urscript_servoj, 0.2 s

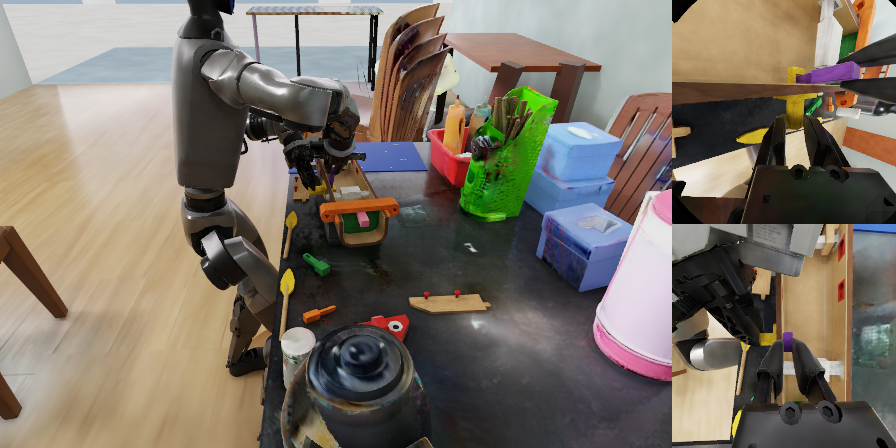R joints -55 -86 55 -37 55 44 33, 195 -117 125, 5 50 -86, 97 -23 -8, 9. L joints -19 7 -32 -13 -100 52 55, 154 -97 85, 10 -73 -68, -15 -69 71, 18. Camera -124 -886 519, 33 78 -54, 92 -39 0
servoj([-0.9554, -1.5086, 0.9626, -0.6487, 0.9594, 0.7760, 0.5765]) # right
rq_move(226) # right
servoj([-0.3310, 0.1249, -0.5593, -0.2190, -1.7473, 0.9138, 0.9519]) # left
rq_move(200) # left

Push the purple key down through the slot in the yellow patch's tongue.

servoj([-0.9175, -1.4969, 0.9954, -0.6303, 0.9400, 0.7607, 0.5817]) # right
rq_move(255) # right
rq_move(255) # left
